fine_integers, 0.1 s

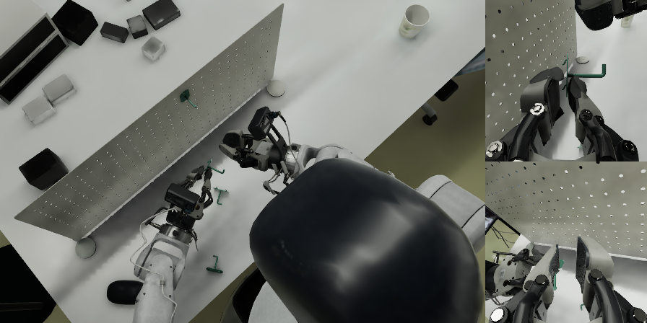R 414 -109 268, 86 48 -17, 38 -82 -43, 18. L 413 -41 204, 41 -91 2, -91 -41 -11, 5. Camera 140 91 1248, 21 -20 -96, -68 -73 0
41443,-10851,26825,-20303,-635,-15226,1765,41302,-4109,20375,14606,-10614,16005,547

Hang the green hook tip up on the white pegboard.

41102,-11079,26179,-20195,-616,-14892,1794,42575,-4841,21596,14560,-9854,16355,0
